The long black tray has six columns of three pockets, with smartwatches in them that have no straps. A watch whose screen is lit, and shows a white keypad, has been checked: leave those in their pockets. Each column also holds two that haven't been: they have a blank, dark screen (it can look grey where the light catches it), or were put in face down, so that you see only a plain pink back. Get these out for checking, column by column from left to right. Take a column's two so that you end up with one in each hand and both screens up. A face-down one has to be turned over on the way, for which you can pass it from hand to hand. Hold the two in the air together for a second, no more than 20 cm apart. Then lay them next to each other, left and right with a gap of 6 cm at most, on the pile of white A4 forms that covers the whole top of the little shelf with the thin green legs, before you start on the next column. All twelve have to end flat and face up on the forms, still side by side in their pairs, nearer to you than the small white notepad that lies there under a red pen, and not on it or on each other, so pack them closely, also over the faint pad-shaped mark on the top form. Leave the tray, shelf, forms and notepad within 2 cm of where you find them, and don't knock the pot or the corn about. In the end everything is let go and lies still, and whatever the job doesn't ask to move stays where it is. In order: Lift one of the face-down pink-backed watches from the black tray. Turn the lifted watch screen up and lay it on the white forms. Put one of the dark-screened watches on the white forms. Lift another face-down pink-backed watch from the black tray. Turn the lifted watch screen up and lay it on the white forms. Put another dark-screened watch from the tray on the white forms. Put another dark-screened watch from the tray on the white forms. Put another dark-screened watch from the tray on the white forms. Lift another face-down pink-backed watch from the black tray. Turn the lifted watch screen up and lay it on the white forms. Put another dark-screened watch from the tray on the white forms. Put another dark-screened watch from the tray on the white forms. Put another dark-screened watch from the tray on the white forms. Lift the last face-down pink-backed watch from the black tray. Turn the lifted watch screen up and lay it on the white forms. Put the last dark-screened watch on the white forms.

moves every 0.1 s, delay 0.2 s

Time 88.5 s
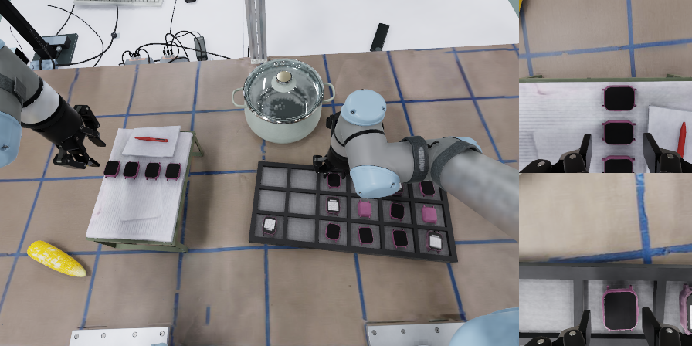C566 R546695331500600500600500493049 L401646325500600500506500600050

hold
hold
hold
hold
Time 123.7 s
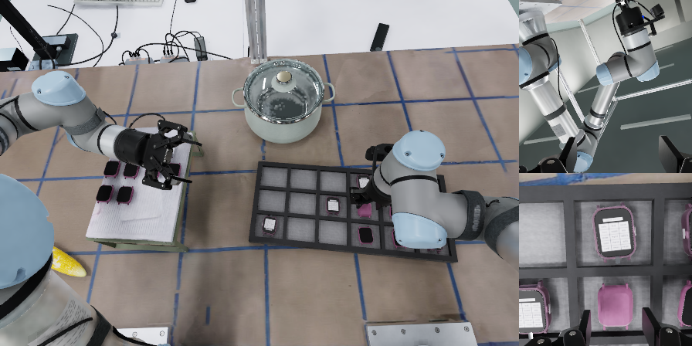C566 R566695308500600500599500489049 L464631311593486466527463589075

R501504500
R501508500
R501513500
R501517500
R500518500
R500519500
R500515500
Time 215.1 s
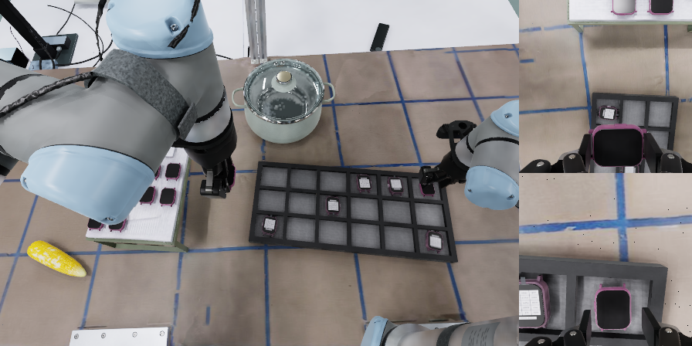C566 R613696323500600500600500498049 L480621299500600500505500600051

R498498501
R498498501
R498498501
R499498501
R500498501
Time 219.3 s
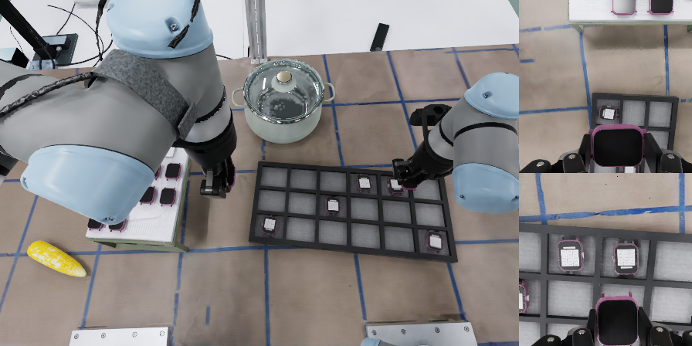C566 R583668316500600500600500498038 L480621299500600500505500600051

R432450483
R426447482
R442458485
R440457485
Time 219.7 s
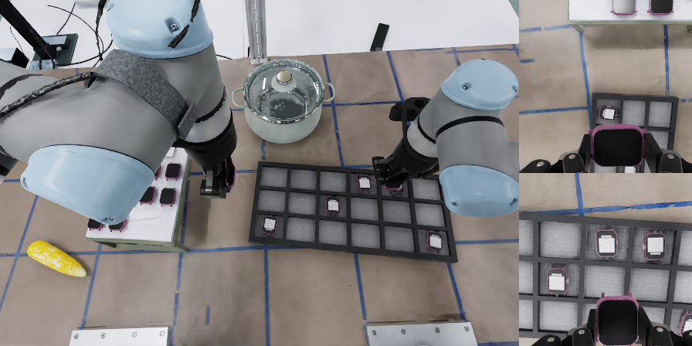C566 R568658312500600500600500498038 L480621299500600500505500600051

R437456484
R430452482
R424448481
R440459485
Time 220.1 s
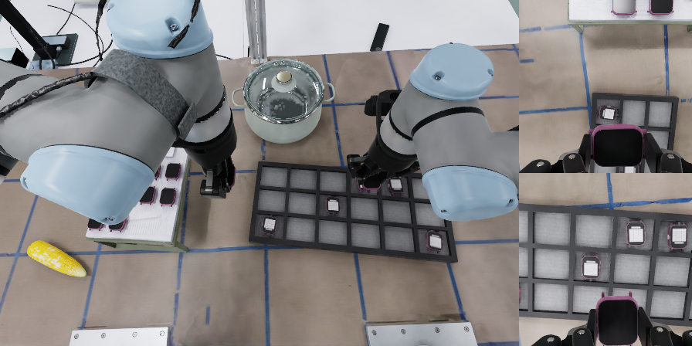C566 R552648308500600500600500498038 L480621299500600500505500600051

R443461485
R444463485
R449467487
R454469488
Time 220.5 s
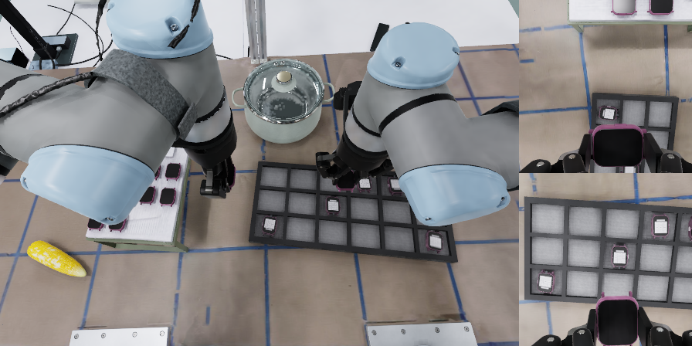C566 R537637304500600500600500498038 L480621299500600500505500600051

R467478492
R479485494
R489491497
R494495498
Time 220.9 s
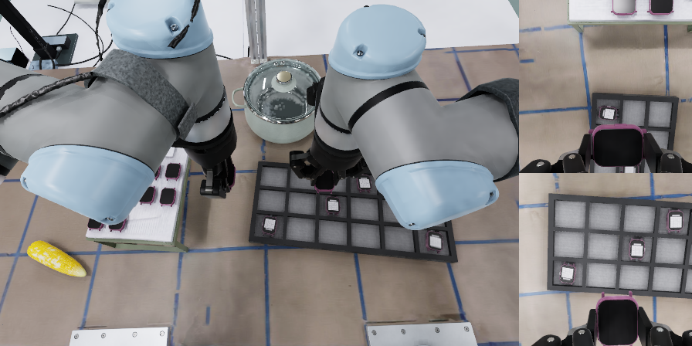C566 R526630301500600500600500498038 L480621299500600500505500600051

R498497499
R499498500
hold
hold
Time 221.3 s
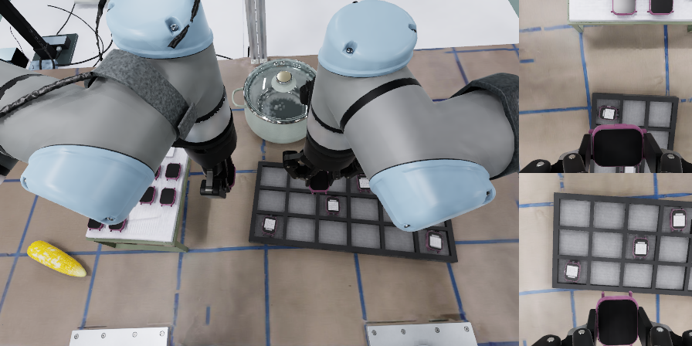C566 R523629301500600500600500498038 L480621299500600500505500600051

hold
hold
hold
hold
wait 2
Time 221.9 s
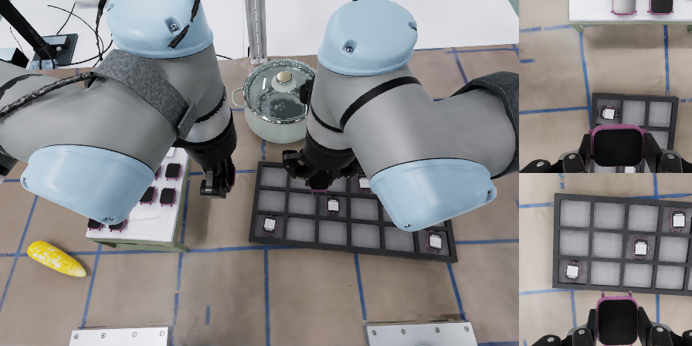C566 R523628301500600500600500498038 L480621299500600500505500600051

hold
hold
hold
hold
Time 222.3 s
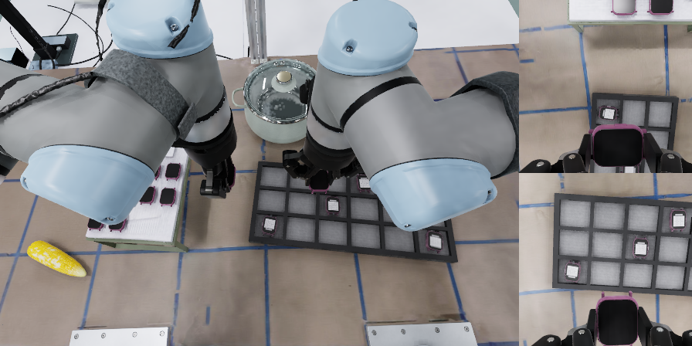C566 R523628301500600500600500498038 L480621299500600500505500600051

hold
hold
hold
hold
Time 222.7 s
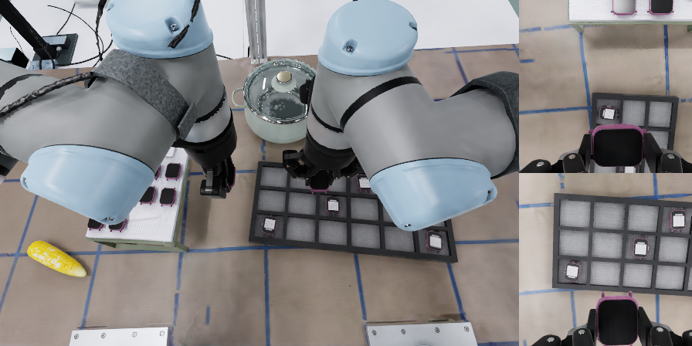C566 R523629301500600500600500498038 L480621299500600500505500600051

L492504502
L473518507
L444537512
L412558512
L386578507
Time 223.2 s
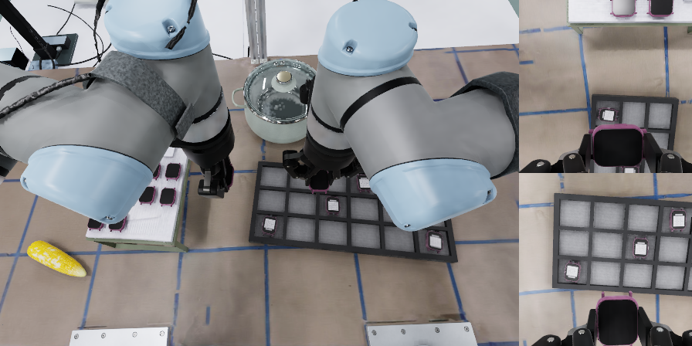C566 R523629301500600500600500498038 L478623300500600500505500600051

L404566502
L396575491
L395579479
L418563480
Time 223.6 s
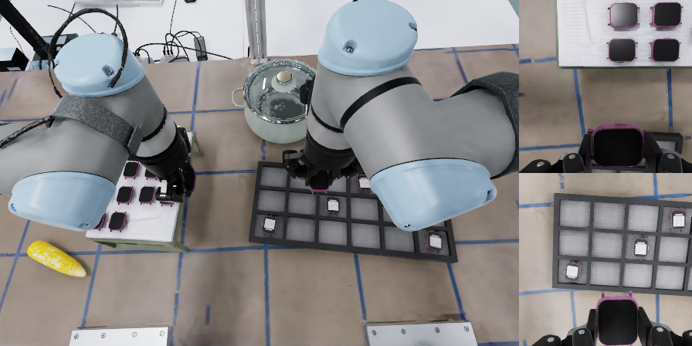C566 R523629301500600500600500498038 L456638302500600500505500600051

L419566472
L430561469
L444551471
L461537478
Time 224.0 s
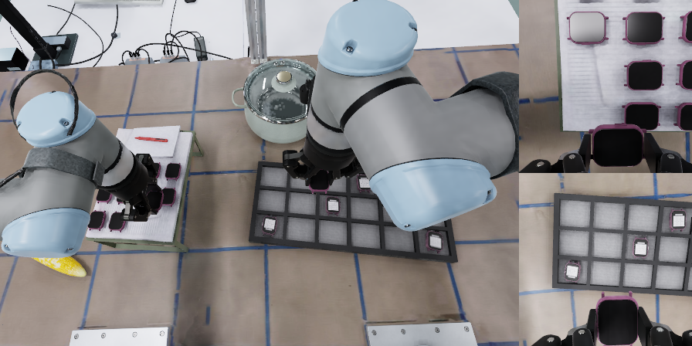C566 R523629301500600500600500498038 L434654298500600500505500600051

L477523486
L488512492
L494506496
L497503498
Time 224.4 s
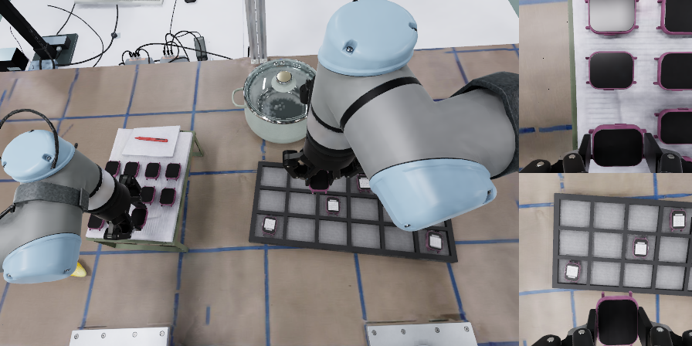C566 R523629301500600500600500498038 L423664292500600500505500600051

hold
hold
hold
hold
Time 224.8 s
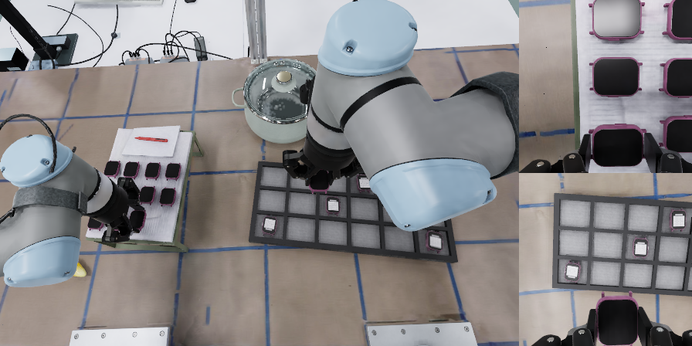C566 R523629301500600500600500498038 L422665291500600500505500600051

hold
L501503500
L500507501
L500509501
L500511501
L500512500
L500512500
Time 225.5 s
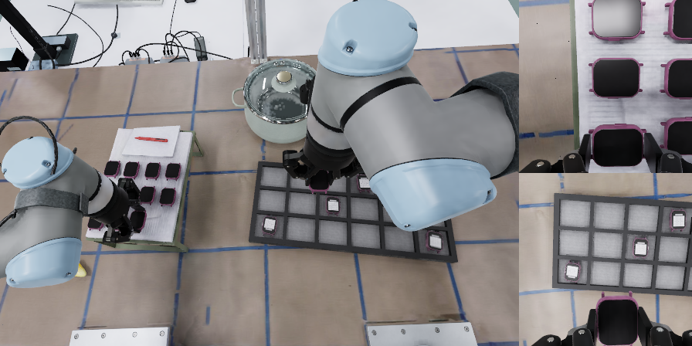C566 R523629301500600500600500498038 L422667291500600500505500600051

L500511500
L500510500
L500507500500500500514
L500505500500500500506
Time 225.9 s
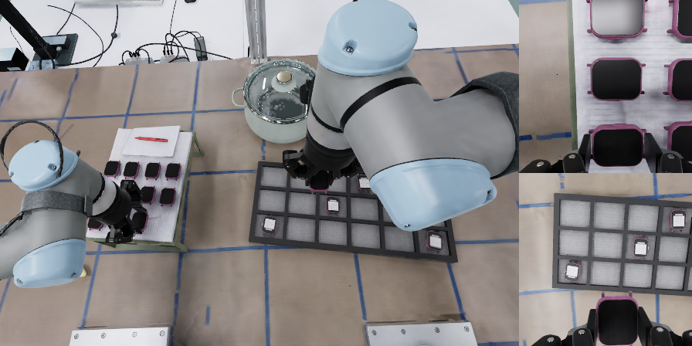C566 R523629301500600500600500498038 L422669291500600500505500600051

L500503500500500500506
L500502500500500500506
L500502500
hold
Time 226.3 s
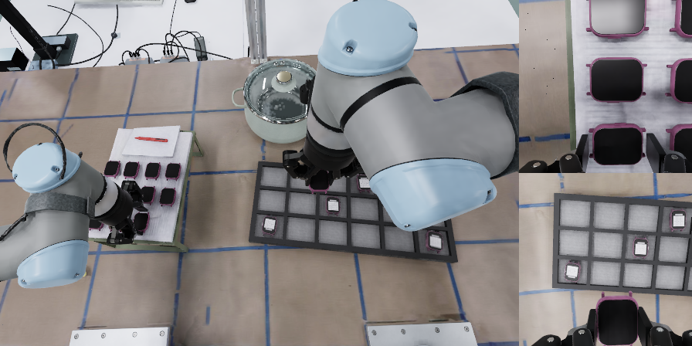C566 R523629301500600500600500498038 L422670291500600500505500600056

L500494500
L500487500
L497476500
L493467500
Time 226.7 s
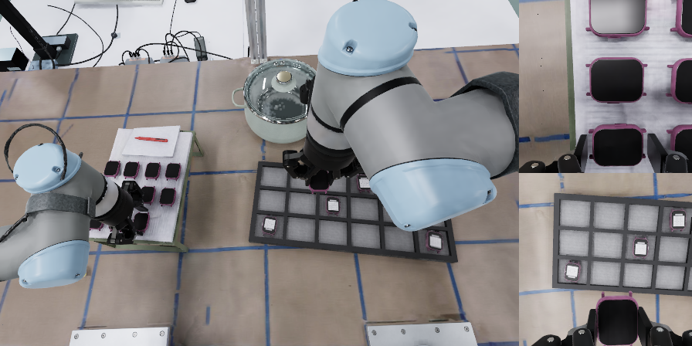C566 R523629301500600500600500498038 L422671291500600500505500600057

L476455499500500501532
L460445499500500501532
L447443498500500501532
L439444498500500500531
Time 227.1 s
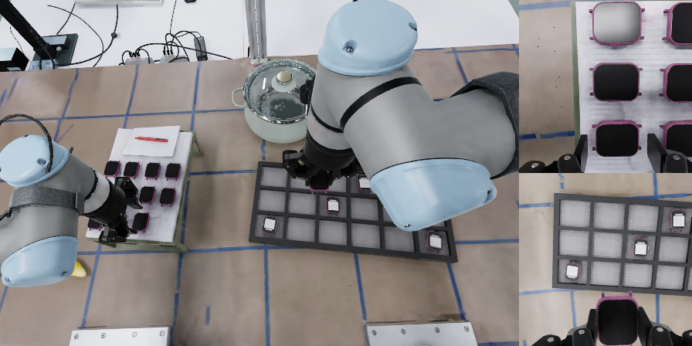C566 R523629301500600500600500498038 L419664291500600500505500600057

L443453498500500500515
L450462498
L465474498
L478483498
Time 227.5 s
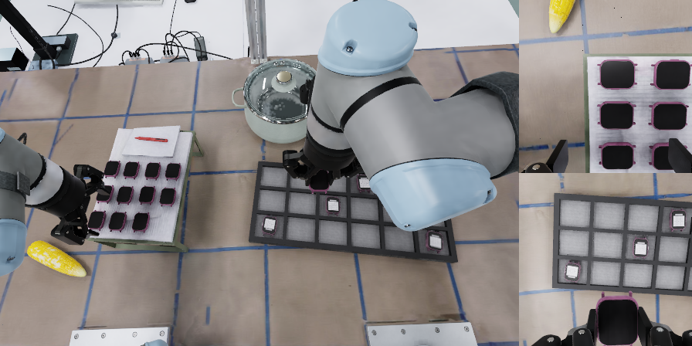C566 R523629301500600500600500498038 L406651291500600500505500600088

L488490499
L494494499
L498496500
L499497500
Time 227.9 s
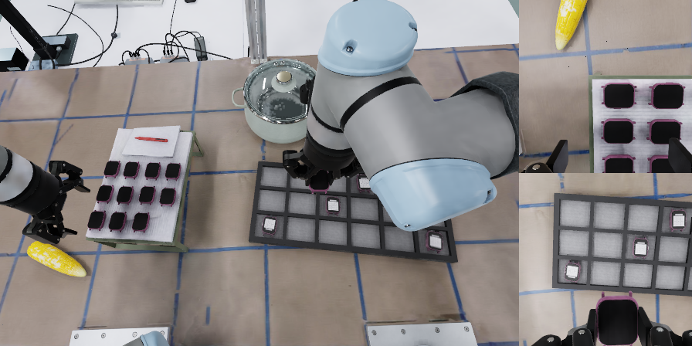C566 R523629301500600500600500498038 L400647291500600500505500600088

L500498500
hold
hold
hold
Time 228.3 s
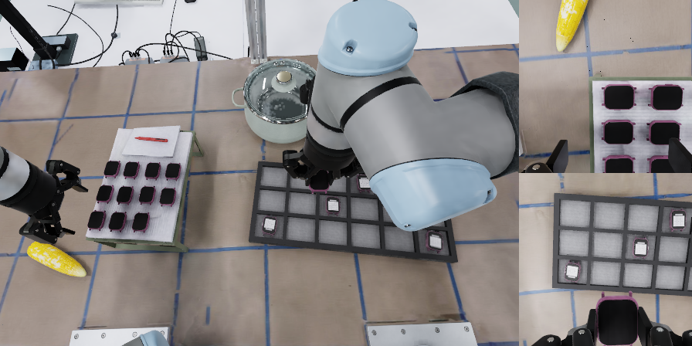C566 R523629301500600500600500498038 L399646291500600500505500600088

hold
R492501503
R468507510
R432517518
R390531522500502500490
R402528518
R371542512
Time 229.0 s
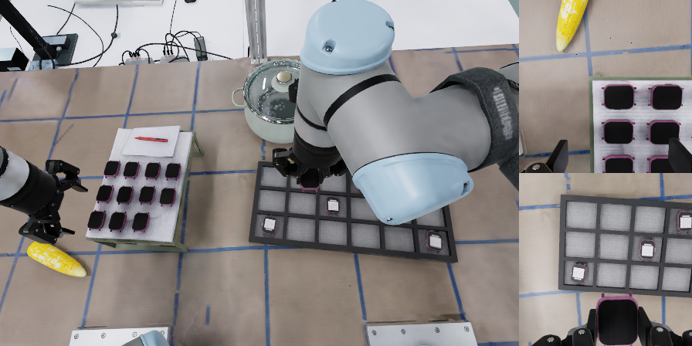C566 R517630303500600500600500498038 L399646291500600500505500600088

R400534505
R371550494500502500490
R400541492
R375556478
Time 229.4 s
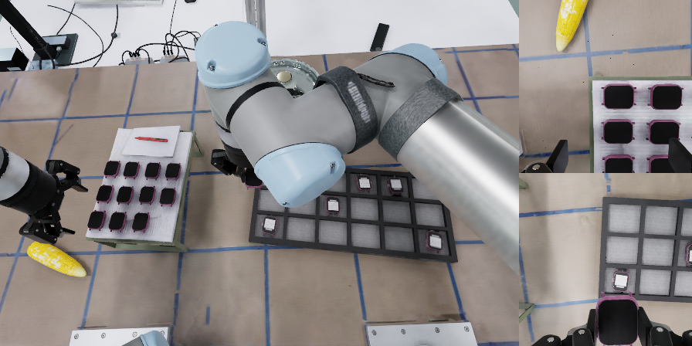C566 R490638306500600500600500496038 L399646291500600500505500600088

R404545480
R388557466
R389560458500502500490
R412549464
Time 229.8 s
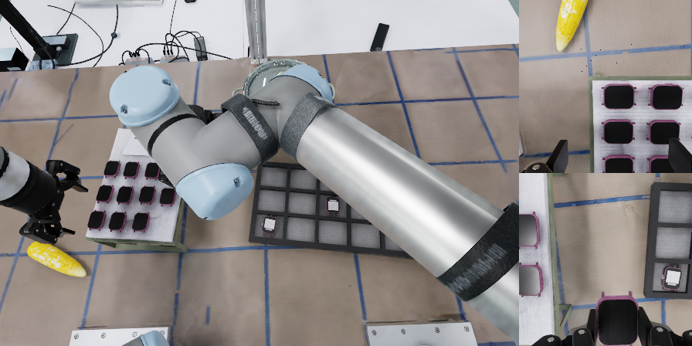C566 R463649303500600500600500495038 L399646291500600500505500600088

R429542467
R455528478
R474517486
R486510493
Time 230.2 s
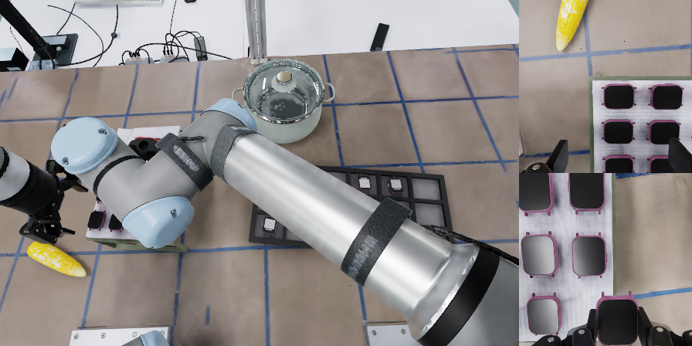C566 R441661294500600500600500494038 L399646291500600500505500600088

R493505497
R497503499
R498502500
hold
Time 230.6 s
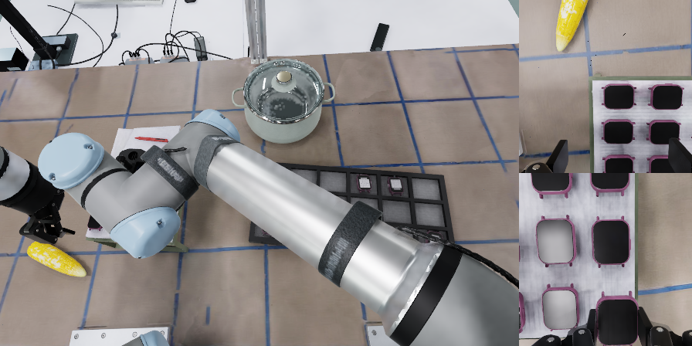C566 R436664292500600500600500494038 L399646291500600500505500600088

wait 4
R501503500
R501507499
R501510499
R501512499
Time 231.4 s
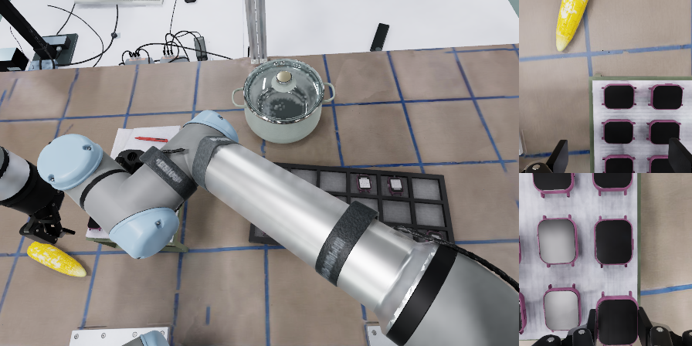C566 R435665292500600500600500494038 L399646291500600500505500600088

R501513499
R501513499
R501512499
R501510499
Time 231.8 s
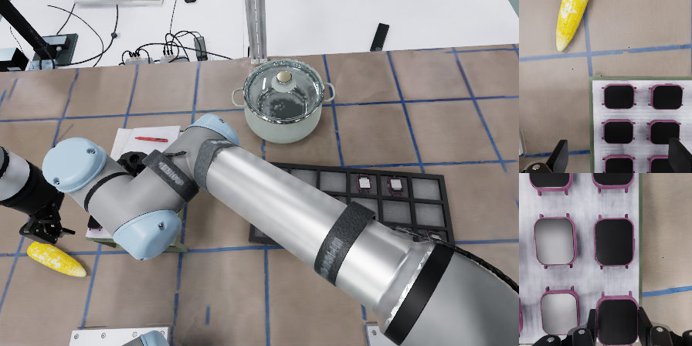C566 R435667291500600500600500494038 L399646291500600500505500600088

R501508500500500499514
R500505500500500499505
R500504500500500499505
R500502499500500500505
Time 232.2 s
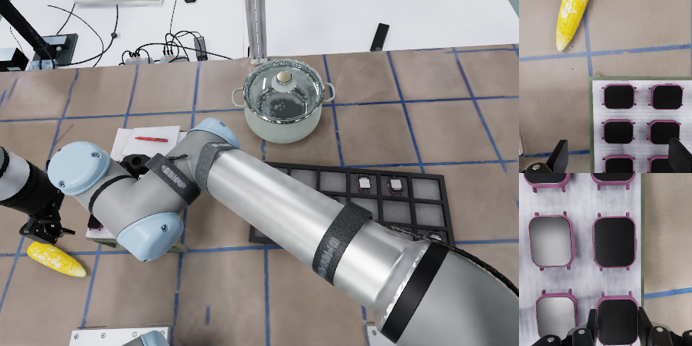C566 R435669291500600500600500494038 L399646291500600500505500600088

hold
R500501499
R500494499
R501487499
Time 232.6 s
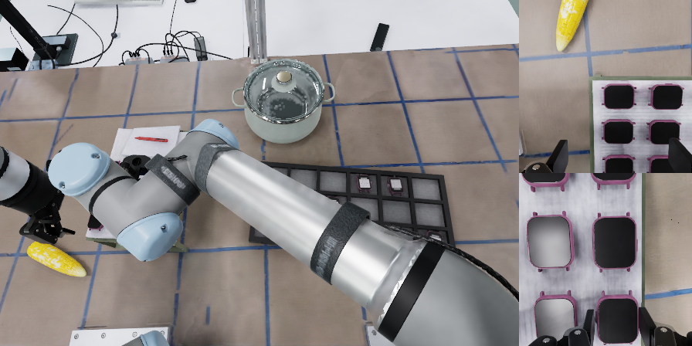C566 R435670292500600500600500494043 L399646291500600500505500600088

R500468499500500500540
R500451500500500500540
R500440500500500500540
R500435500500500500540
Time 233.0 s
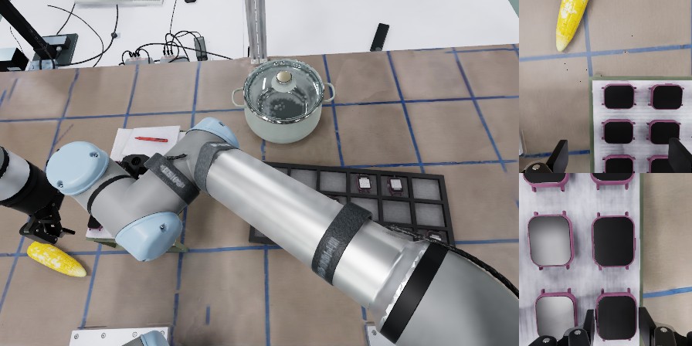C566 R435668291500600500600500494043 L399646291500600500505500600088

R500449500500500500532
R500464500500500500517
R501478500
R501488500500500500505
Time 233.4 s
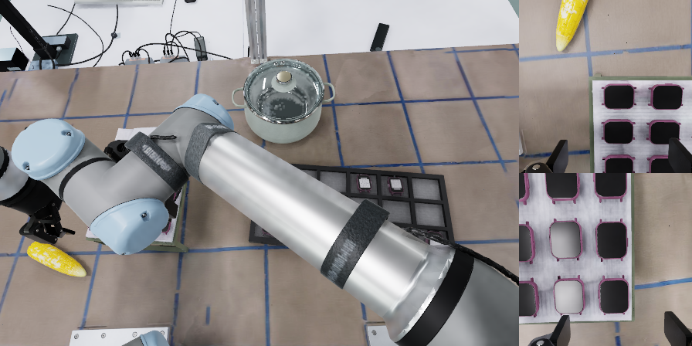C566 R435654291500600500600500494083 L399646291500600500505500600088

R501493500
R500495500
R500497500
R500498500
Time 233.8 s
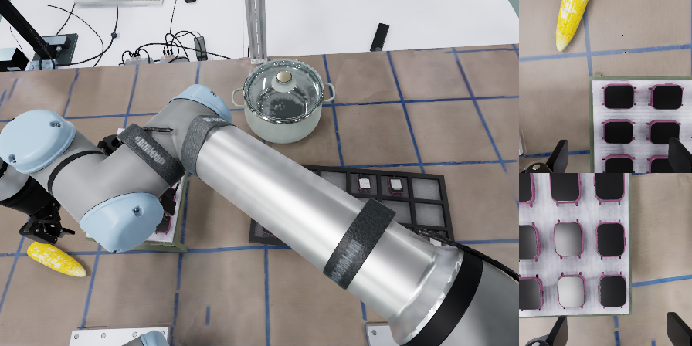C566 R435651291501600500600499494087 L399646291500600500505500600088

hold
hold
hold
hold
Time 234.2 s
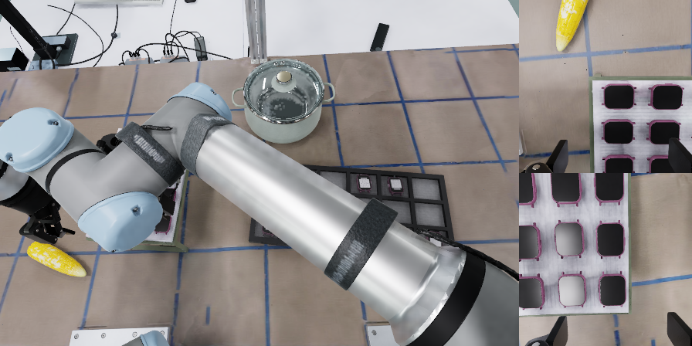C566 R435650291500600500600500494087 L399646291500600500505500600088

hold
hold
hold
hold
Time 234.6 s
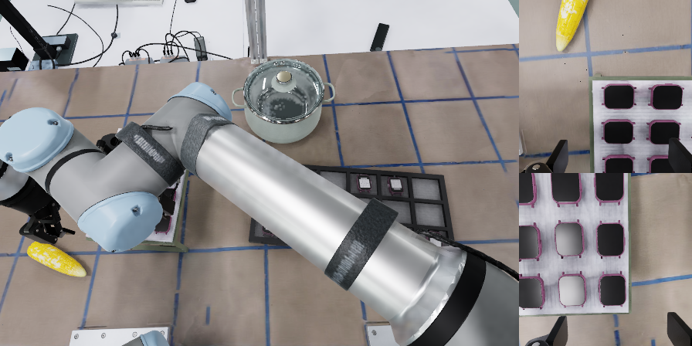C566 R435650291500600500600500494087 L399646291500600500505500600088

hold
hold
hold
hold
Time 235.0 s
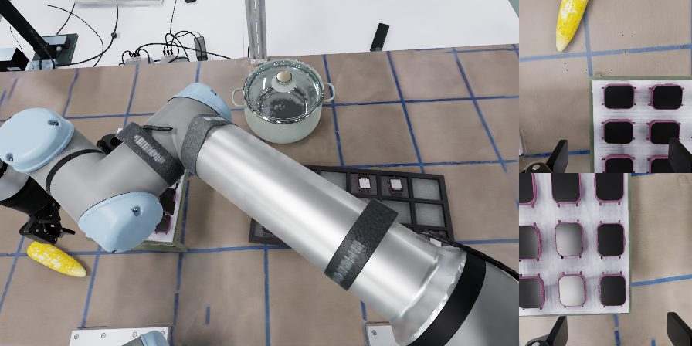C566 R435650291500600500600500494087 L399646291500600500505500600088

hold
hold
hold
hold
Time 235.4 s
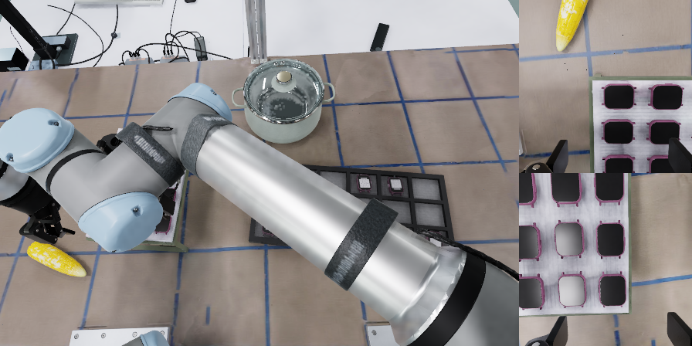C566 R435650291500600500600500494087 L399646291500600500505500600088

done
